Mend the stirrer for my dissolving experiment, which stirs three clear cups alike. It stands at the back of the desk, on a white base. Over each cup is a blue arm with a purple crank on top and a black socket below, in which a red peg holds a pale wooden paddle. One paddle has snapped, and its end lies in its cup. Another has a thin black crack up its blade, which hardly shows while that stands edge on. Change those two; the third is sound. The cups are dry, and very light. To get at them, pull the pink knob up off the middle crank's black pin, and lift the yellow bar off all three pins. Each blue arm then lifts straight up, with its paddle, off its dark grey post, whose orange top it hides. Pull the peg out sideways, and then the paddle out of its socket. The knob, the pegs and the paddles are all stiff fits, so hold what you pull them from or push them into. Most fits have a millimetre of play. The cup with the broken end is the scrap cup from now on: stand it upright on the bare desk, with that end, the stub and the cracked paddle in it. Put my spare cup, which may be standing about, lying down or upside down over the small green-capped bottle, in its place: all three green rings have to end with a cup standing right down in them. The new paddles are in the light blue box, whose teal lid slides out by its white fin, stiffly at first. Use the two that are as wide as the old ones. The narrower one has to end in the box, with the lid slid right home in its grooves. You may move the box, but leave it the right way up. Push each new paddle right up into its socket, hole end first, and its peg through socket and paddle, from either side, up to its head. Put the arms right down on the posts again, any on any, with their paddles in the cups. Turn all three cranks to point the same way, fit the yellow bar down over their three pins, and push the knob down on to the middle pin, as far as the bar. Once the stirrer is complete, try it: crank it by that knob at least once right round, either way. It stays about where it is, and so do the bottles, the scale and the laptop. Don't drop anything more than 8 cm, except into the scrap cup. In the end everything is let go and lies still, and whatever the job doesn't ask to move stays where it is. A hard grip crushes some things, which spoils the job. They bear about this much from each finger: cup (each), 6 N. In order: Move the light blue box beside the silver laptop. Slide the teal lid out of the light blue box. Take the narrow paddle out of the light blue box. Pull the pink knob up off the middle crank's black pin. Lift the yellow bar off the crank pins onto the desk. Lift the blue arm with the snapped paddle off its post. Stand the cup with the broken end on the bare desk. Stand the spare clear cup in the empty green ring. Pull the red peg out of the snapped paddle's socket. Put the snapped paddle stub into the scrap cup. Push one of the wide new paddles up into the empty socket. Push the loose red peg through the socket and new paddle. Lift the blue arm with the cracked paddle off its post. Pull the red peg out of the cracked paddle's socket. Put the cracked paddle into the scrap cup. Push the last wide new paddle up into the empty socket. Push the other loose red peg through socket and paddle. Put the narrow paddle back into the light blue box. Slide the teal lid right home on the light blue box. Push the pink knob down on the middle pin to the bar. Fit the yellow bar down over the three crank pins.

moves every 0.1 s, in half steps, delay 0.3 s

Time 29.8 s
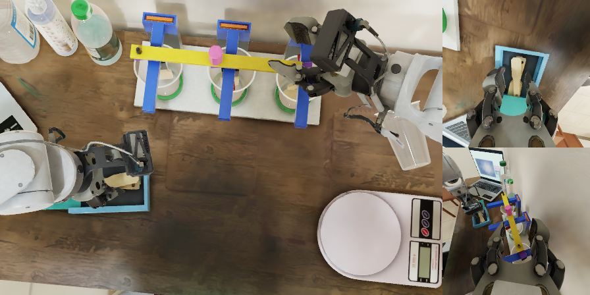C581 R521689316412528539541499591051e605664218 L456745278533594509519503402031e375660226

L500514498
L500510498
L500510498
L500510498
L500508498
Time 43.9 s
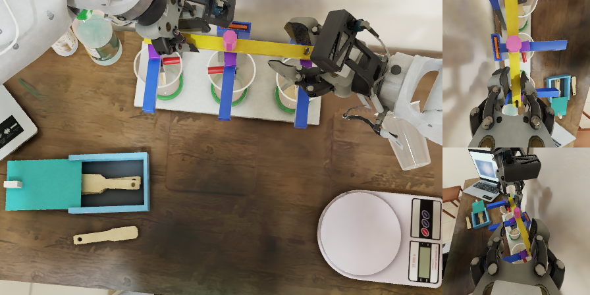C581 R521689316413527540542500591051e607660219 L493706326546588494484501401020e413641269

Le500488502
L496500502
L496500502
L496500502
hold
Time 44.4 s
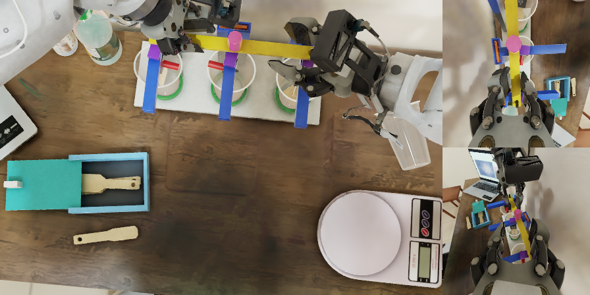C581 R521689316413527540542500591051e607660219 L494706326546588494484501401020e414640269

hold
hold
hold
hold
hold
hold
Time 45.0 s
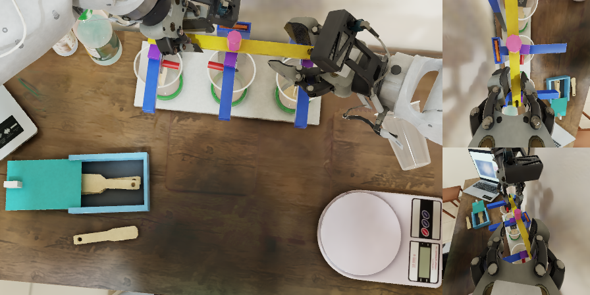C581 R521689316413527540542500591051e606661220 L494706326546588494484501401020e414640269

R481512509
R463526518
R451534519
R453534515
R467522508
R472518506
R475518511
R473518508
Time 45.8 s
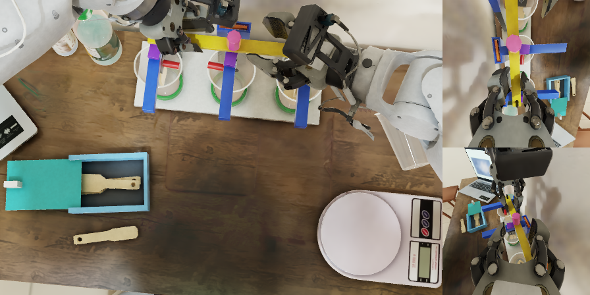C581 R513695320413527540542500591051e601664224 L494706326546588494484501401020e414639269

R480512507
R482510505
R484508503
R486506503
R488506503
